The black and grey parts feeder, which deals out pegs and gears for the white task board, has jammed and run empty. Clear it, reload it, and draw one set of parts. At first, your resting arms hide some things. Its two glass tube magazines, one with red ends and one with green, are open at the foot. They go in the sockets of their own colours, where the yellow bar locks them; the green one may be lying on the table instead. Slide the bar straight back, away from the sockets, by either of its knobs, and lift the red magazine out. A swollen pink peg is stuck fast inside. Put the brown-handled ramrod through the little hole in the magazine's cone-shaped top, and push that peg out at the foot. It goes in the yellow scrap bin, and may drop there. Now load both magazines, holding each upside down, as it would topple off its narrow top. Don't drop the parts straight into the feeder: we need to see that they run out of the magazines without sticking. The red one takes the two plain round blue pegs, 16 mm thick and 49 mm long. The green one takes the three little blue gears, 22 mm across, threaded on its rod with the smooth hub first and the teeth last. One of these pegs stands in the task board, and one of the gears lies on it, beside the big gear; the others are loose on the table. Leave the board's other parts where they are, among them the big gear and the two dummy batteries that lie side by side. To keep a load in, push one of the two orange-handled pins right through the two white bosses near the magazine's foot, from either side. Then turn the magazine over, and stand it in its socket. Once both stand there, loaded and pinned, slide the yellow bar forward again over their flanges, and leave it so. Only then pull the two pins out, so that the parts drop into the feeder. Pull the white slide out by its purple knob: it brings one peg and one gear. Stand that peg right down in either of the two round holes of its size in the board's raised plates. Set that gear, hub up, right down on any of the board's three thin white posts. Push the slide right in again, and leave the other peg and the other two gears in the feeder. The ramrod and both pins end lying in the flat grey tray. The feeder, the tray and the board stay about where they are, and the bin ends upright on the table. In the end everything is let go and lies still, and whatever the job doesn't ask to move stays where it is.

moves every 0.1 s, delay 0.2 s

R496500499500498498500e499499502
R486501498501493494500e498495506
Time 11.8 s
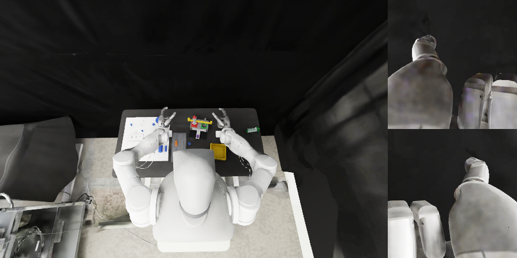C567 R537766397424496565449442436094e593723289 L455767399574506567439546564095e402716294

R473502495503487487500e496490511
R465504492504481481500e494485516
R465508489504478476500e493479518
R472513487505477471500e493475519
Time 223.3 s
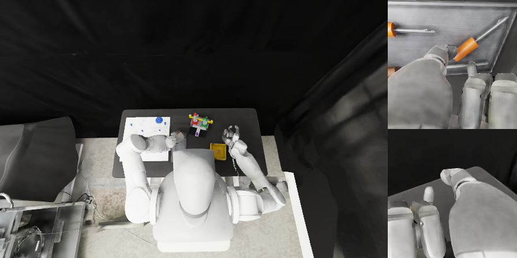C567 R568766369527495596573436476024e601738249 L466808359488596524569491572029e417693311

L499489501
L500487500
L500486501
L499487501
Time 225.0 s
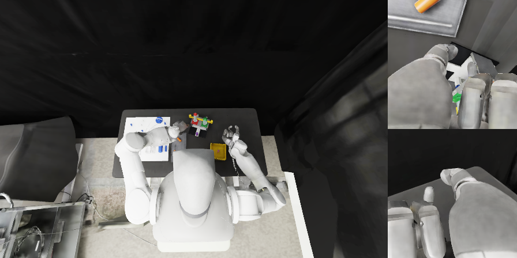C567 R568766369527495596573436476024e601738249 L476790377496597522547482586029e417690311

L521483540489472475500e517527500
L513488532488474475500e516525498
L507493524489478478500e514521498
L503497516491484483500e511516498
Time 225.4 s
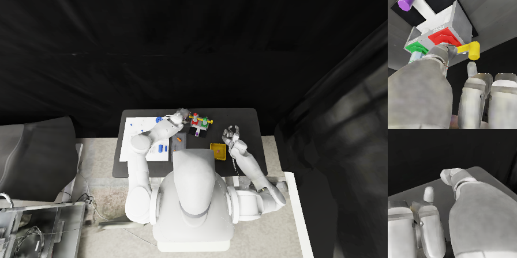C567 R568766369527495596573436476024e601738249 L487781397523596513501486599029e424701311

L502500507494491490500e506510498
L501500502497497496500e503504499
hold
hold
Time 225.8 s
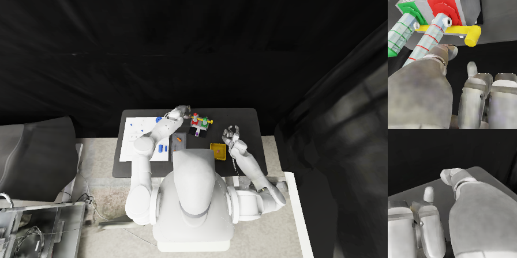C567 R568766369527495596573436476024e601738249 L488779403541591509479500598029e428707311

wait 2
L501506500
L500512499
L501514498
L500513499
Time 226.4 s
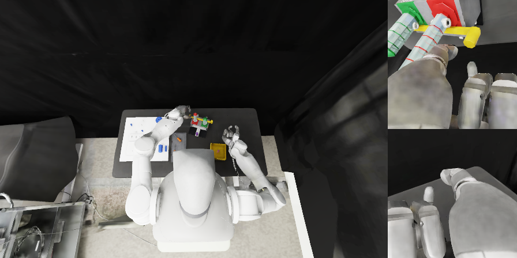C567 R568766369527495596573436476024e601738249 L488781403542590509479500598029e429708311

L501513499
L500512499
L501511499
L500507499
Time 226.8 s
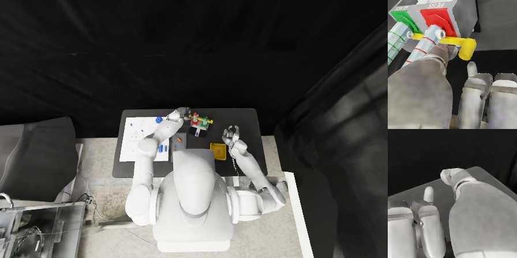C567 R568766369527495596573436476024e601738249 L488786402542590509479500598029e432711310

L501505499
L500505500
L500504500
hold
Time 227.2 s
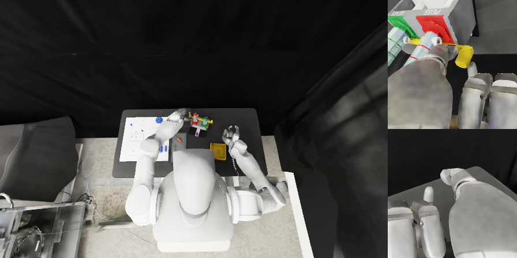C567 R568766369527495596573436476024e601738249 L488789402542590509479500598029e434712309

L500500500501500500469
L500500500501500500469
L499501500500500500485
L500500500500500500485
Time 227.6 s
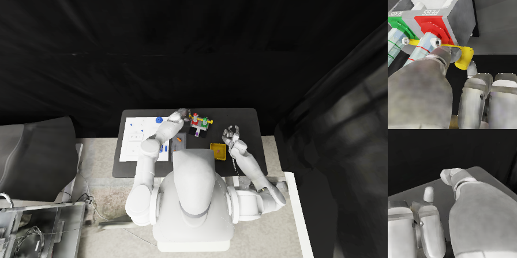C567 R568766369527495596573436476024e601738249 L488790402542590509479500598017e435713309

L500500500500500500485
L499500497
L498500494500499500490
L498500495
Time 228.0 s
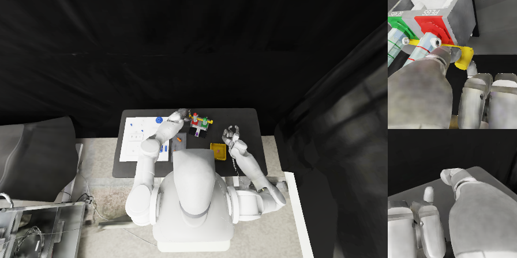C567 R568766369527495596573436476024e601738249 L488790402542590509479500598017e434713309

L498500496500499500490
L498500495
L498500496500499500490
L498500496
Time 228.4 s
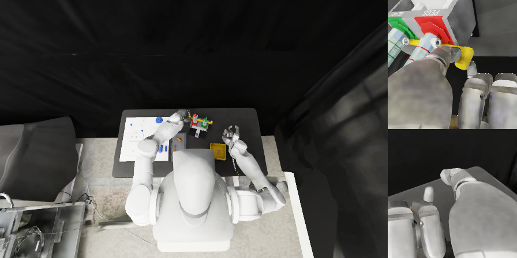C567 R568766369527495596573436476024e601738249 L488790400542590510477500597017e430712309

L498500496500498500490
L498500496
L499500497
L499500497
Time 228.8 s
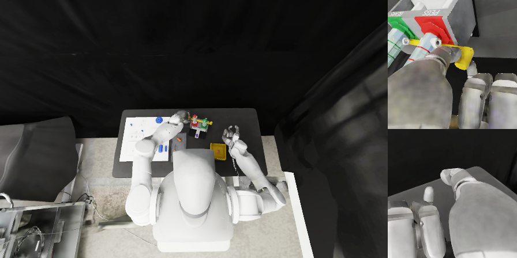C567 R568766369527495596573436476024e601738249 L487790398542590511475500597017e428712309

L499500497
L499500497500499500490
L499500497
L499500497
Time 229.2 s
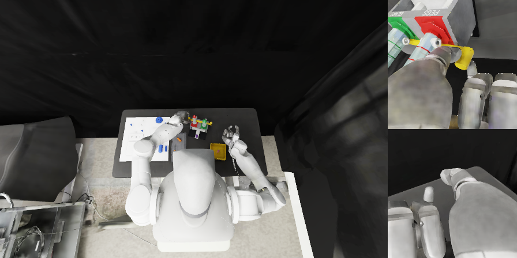C567 R568766369527495596573436476024e601738249 L486790397542590511475500597017e426712308

L499500497500499500490
L499500497
L499500497
L499500497500499500490
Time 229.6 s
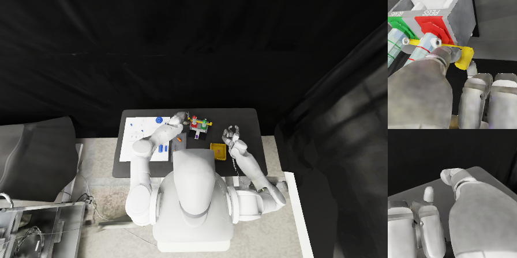C567 R568766369527495596573436476024e601738249 L486790396541590512473500596017e424712308

L499500497
hold
hold
hold
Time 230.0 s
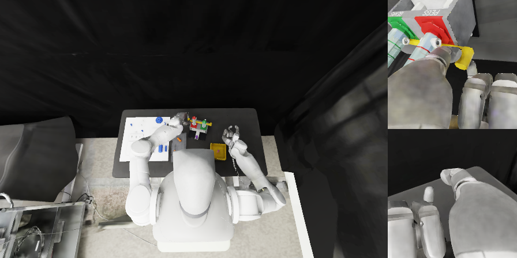C567 R568766369527495596573436476024e601738249 L486790394541590512472500596017e423711308

hold
L500500500500500500518
L500500500500500500518
L500500500500500500514
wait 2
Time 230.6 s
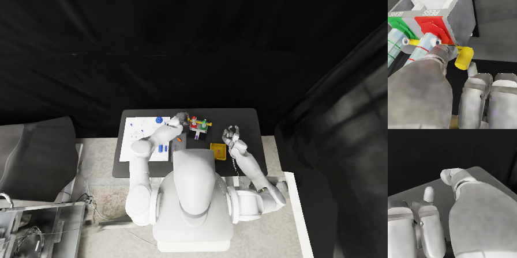C567 R568766369527495596573436476024e601738249 L485790394541590512472500596029e423711308

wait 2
L500494500
L500488500
L499485501
L499485501
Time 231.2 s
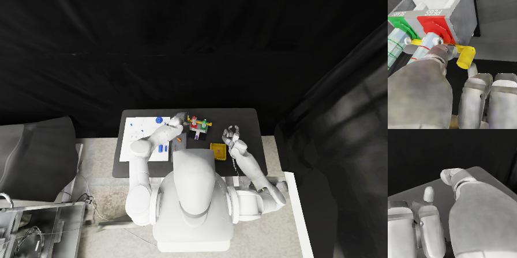C567 R568766369527495596573436476024e601738249 L486788394541590512473500596030e422711308

L499490501
L499496501
hold
hold
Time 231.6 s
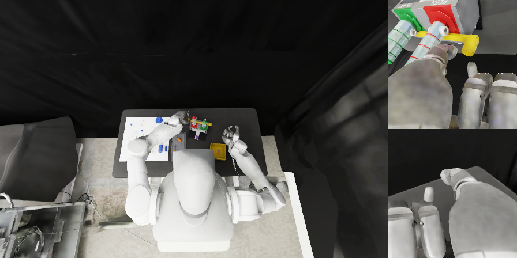C567 R568766369527495596573436476024e601738249 L485784394541590512473500596030e419708308

hold
L500496497502504501500e496495500
L500491484505516503500e484485499
L496489464507530505500e471473496
L486493444505536506500e464466492
L479497431501536505500e463466487
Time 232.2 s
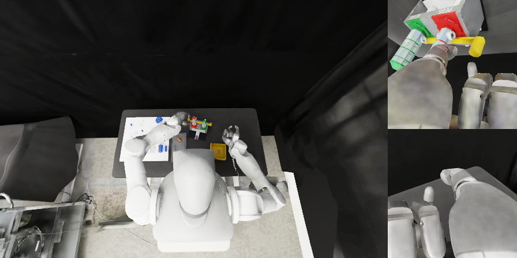C567 R568766369527495596573436476024e601738249 L486782388540591509490495599030e415703307

L478499432498530503500e469472486
L483500454497517501500e481482490
L493499484499506500500e493493496
L499499498
